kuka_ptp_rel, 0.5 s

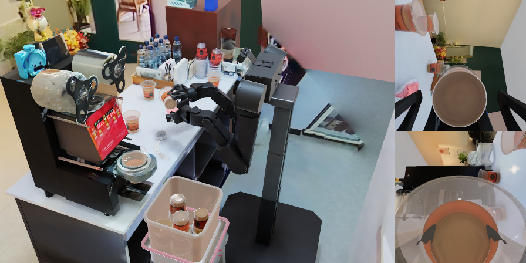R joints -20 -3 28 -115 -99 -44 21, 428 95 213, 58 81 -1, -1 0 -100, 64. L joints 5 5 2 137 83 51 -31, 401 127 214, 91 -41 0, 0 1 100, 99. Camera -297 1525 1118, 31 -76 -56, -93 -38 0

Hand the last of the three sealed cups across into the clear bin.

R: PTP_REL {A1 -0.01, A2 -0.08, A3 -0.16, A4 0.04, A5 -0.24, A6 -0.14, A7 0.12}
R: GRIP(23.3)
L: PTP_REL {A1 1.26, A2 -1.40, A3 -1.42, A4 -1.58, A5 2.48, A6 -0.13, A7 3.28}
L: GRIP(97.1)
